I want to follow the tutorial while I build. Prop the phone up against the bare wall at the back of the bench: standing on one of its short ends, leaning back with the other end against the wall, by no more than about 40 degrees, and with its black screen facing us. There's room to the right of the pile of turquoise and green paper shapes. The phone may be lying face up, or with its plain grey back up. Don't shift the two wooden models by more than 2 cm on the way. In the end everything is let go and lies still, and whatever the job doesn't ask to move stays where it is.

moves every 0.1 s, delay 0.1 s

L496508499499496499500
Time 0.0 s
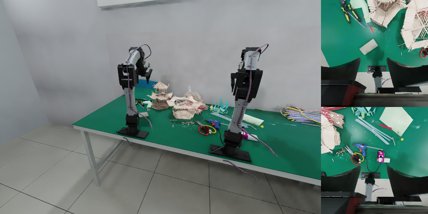C524 R630571467514589544595501469087 L464570522517588544595498469087

L492516498498492498500
L490521497496483497500
L488519495496474495500
L487517495496467494500
L486517494495463493500
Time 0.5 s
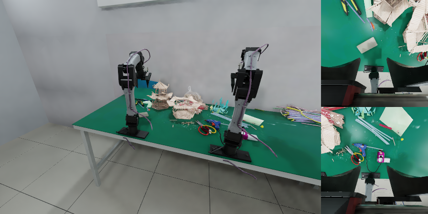C524 R630571467514589544595501469087 L462580522512591539599492488087

L486518495495460493500
L487519496495459493500
L487519497495459493500
L487519497495459493500
L488519497495459494500
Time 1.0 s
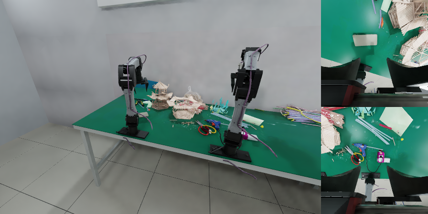C524 R630571467514589544595501469087 L458590520501595531592487537087

L488520497495459494500
L488520499495458494500
L488521499495458494500
L490522500494458494500
L490525500493459494500
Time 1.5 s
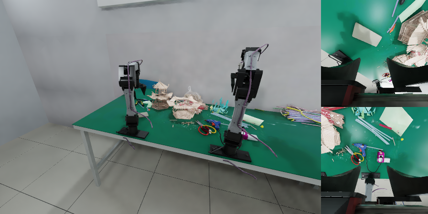C524 R630571467514589544595501469087 L454600518495598520562487577087

L490526501493459494500
L490528501492459494500
L491527500492459494500
L492527501492459494500
L494527501493459494500
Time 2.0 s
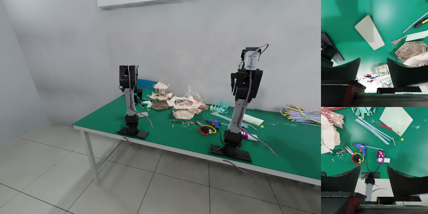C524 R630571467514589544595501469087 L451611517496600505512495599087

L495528501493460493500
L495536500494468494500
L495543500496476495500
L497544498497486497500
L498540496497492498500
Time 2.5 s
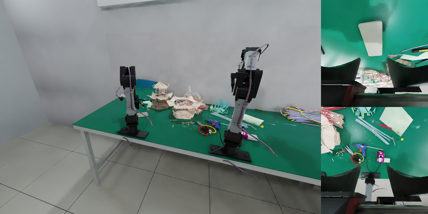C524 R630571467514589544595501469087 L449626518499600500481500598087

L499530496498495498500
L499524496498497498500
L499514497498497499500
L500507498498498499500
L499503499
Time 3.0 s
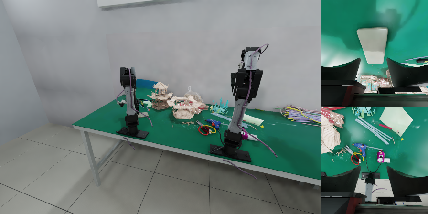C524 R630571467514589544595501469087 L449634517500600499478501597087

L499503499
L499502499
L499502499
L499502499
L499502499
L499502499
L500502499
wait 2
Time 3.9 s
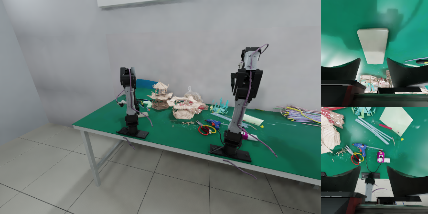C524 R630571467514589544595501469087 L449634517500600498477502597087

hold
hold
L496507497499499499500
L491512495498498499500
L492515496498496499500
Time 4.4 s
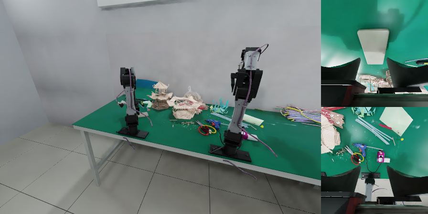C524 R630571467514589544595501469087 L447636516501600497474503597087

L495516498499497500500
L498515499
L499515498
L499513498
L500512499
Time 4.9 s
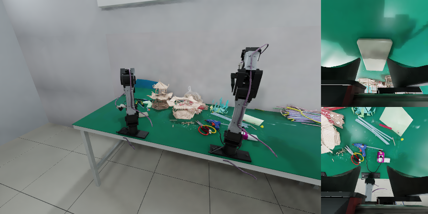C524 R630571467514589544595501469087 L446643516502600497472503596087

L500508499
L500507497
L500507495
L500507495
L500507495
L500507495
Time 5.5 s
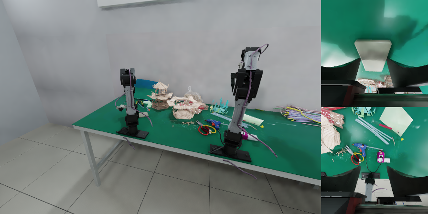C524 R630571467514589544595501469087 L446643517502600498472502596087

L500507495
L500507495
L500507495
L500507495
L500507495
L500507495
L500507495
L500507495497500500460
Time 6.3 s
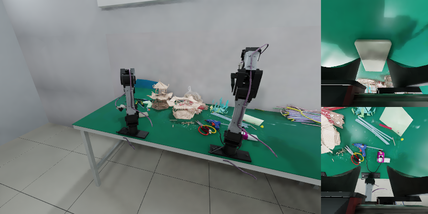C524 R630571467514589544595501469087 L446643517502600498472502596087

L500507495497500500460
L500506494497500501460
L500506494497501501460
L500506494497500500460
L500506493496500500490
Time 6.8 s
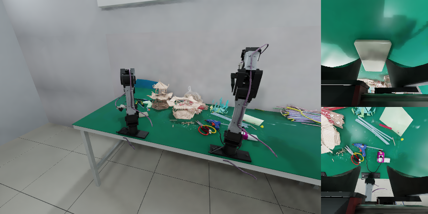C524 R630571467514589544595501469087 L446643517502600500471501596078

L500506493496501500490
L500506494497501501490
L500506494497500501490
R496501500500499500500 L500485501500501501490
R493501499501498500500 L500463507504502502490
R486503499502496500500 L511444503509509500490
R481502498505494500500 L520428507519515499490
R476499497510493500500 L527437498525523496490
R473499497513493501500 L532454491526529494490
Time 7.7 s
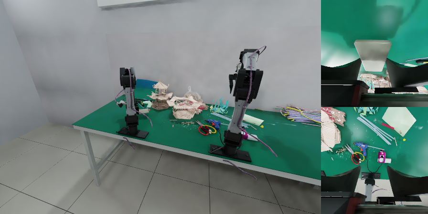C524 R626573467512587547597501474087 L450627514503600506479495598078

R470499496516491503500 L534467484525533494490
R468501497517491504500 L536472482524535494490
R466502497517489505500 L535470485525537494490
R465502497516488506500 L535470486526537495490
R466503497516487507500 L535472485526538495490
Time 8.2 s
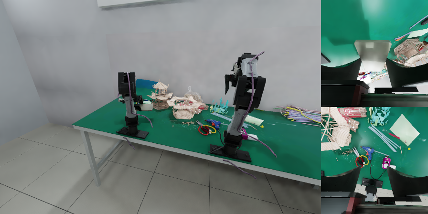C524 R615574465503573569599508487087 L462617506518593533518464591078

R466503498516486507500 L536472484527539496490
R465503498516485507500 L535473484527539496490
R465502497515484506500 L535473483527539496490
R465502497515483506500 L535474482527539495490
R465502497514483506500 L535474482527539495490
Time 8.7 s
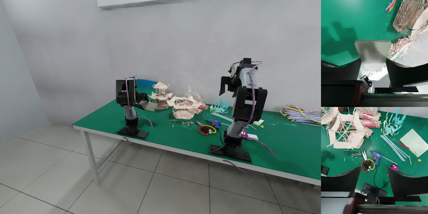C524 R604576464487555582599514506087 L472610500539580547550440562078

R465502496514482506500 L535474481528539495490
R466502496514482506500 L535474480528539495490
R466502496514481506500 L535474479529539494490
R466502495513481506500 L535474479529538493490
R465502494512480506500 L534474478529538492490
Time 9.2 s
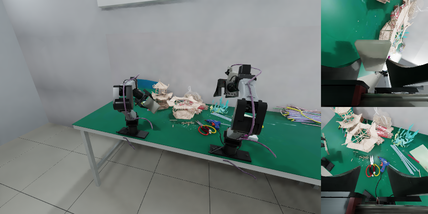C524 R595576464470538588595515526087 L482605495560564547564426520078

R465502493512480506500 L534474476529537492490
R466501492512480506500 L533474475530537491490
R466502491511481507500 L533474473530536490490
R466503491511481507500 L532475472530535489490
R465503490510481507500 L531475471529534489490
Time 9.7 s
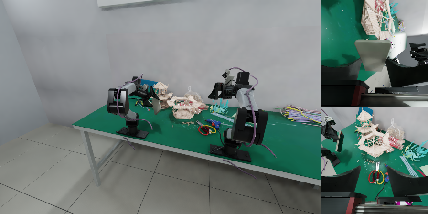C524 R584577463450519584586510549087 L494598489583544536555423467078

R466504490509481507500 L530475470529533488490
R467504489508481507500 L529475469529532488490
R468505489508481507500 L528476468528531487490
R468506489508482507500 L527477467528530487490
R467507488507482506500 L526480469527528487490
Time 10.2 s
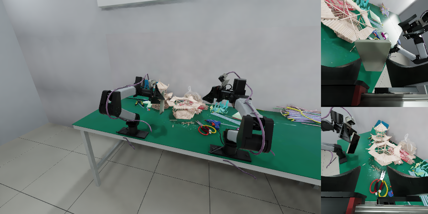C524 R572577461430500572572501570087 L506591482597520514523439424078

R467507488505483506500 L526483470526526487490
R466507490503483505500 L526482472526523487490
R465508491500484504500 L526482474527521486490
R467509495496486503500 L526482477527518485490
R469508498496489502500 L526481478528516485490
